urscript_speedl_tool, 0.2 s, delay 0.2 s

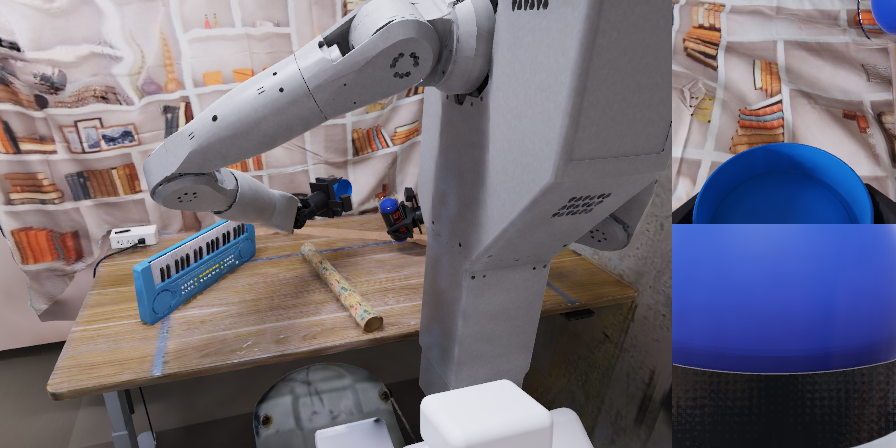R 168 576 1330, -93 35 9, 0 -27 96, 65. L 14 446 1287, 64 -9 77, 17 98 -3, 69. Camera 678, 0 40 92, 100 0 0

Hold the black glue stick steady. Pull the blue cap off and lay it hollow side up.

speedl(in_tool([-0.035, -0.013, -0.044, 0.07, -0.27, -0.20]), a=5) # right
rq_move(114) # right
speedl(in_tool([0.000, 0.002, 0.001, -0.02, -0.02, -0.92]), a=5) # left
rq_move(114) # left
